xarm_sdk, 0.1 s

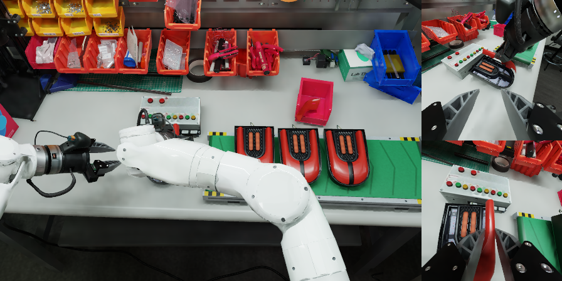R 573 112 88, 59 -13 -79, 2 -98 18, 18. L 514 272 124, 38 -69 -61, -88 -48 0, 39. Camera -9 -12 965, 56 2 -83, -2 -100 -4
right.set_servo_cartesian([572.9, 111.6, 88.1, 166.9, -35.4, 9.0])
right.set_gripper_position(190)
left.set_servo_cartesian([514.1, 272.1, 123.9, 179.9, -52.3, -61.0])
left.set_gripper_position(413)

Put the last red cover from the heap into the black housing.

right.set_servo_cartesian([573.3, 111.5, 80.6, 165.9, -35.3, 9.5])
right.set_gripper_position(44)
left.set_servo_cartesian([514.4, 272.4, 123.8, 180.1, -52.2, -61.1])
left.set_gripper_position(416)
